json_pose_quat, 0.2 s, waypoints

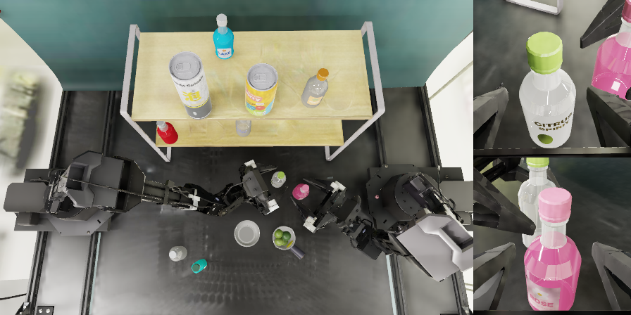R 24 -177 50, 63 76 -15, 77 -63 2, 60. L 59 -114 50, 43 -83 -34, -89 -46 -1, 59. Camera -117 -4 894, 27 2 -96, 0 -100 -2
{"right": {"position": [0.024, -0.177, 0.050], "rotation": [0.272, -0.680, -0.331, -0.594], "gripper": 0.060}, "left": {"position": [0.059, -0.114, 0.050], "rotation": [0.295, 0.698, -0.430, 0.491], "gripper": 0.059}}

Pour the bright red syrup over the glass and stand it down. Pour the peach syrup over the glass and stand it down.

{"right": {"position": [0.012, -0.189, 0.092], "rotation": [0.274, -0.681, -0.332, -0.593], "gripper": 0.061}, "left": {"position": [0.055, -0.104, 0.099], "rotation": [0.294, 0.695, -0.431, 0.494], "gripper": 0.060}}
